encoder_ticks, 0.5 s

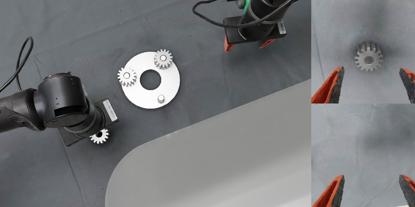R joints 28 133 -50 -10 -88 100, 323 -214 113, -7 2 -100, -28 -96 0, 63. L joints -19 148 -51 19 91 -101, 290 138 67, -7 -1 -100, 7 -100 0, 65. Camera 175 51 770, 17 -7 -98, -40 -92 0
2371,3563,1484,1932,1049,3185,63,1827,3734,1472,2268,3088,894,65

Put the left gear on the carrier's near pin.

2370,3563,1484,1932,1049,3185,64,1867,3733,1457,2309,3087,913,64
